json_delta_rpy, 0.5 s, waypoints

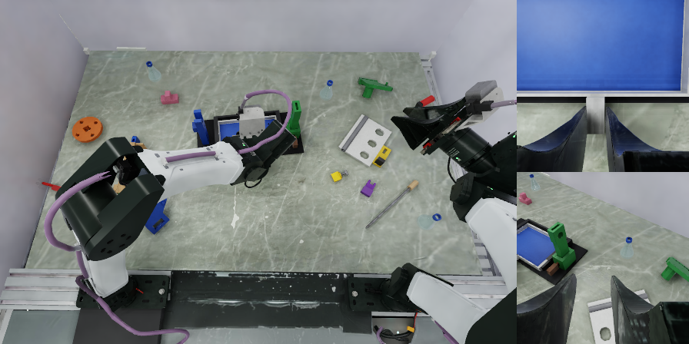R 339 -295 233, 78 63 0, 63 -78 0, 33. L 344 23 29, 68 9 -72, 13 -99 0, 16. Camera 1 -1 720, 39 1 -92, 1 -100 0

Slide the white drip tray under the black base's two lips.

{"right": {"position": {"x": -0.1, "y": 0.1, "z": -0.4}, "rotation": {"roll": 0.0, "pitch": 0.1, "yaw": 0.1}, "grip": 0.37}, "left": {"position": {"x": 10.4, "y": 1.6, "z": 2.2}, "rotation": {"roll": 0.5, "pitch": 0.3, "yaw": -0.5}, "grip": 0.00}}
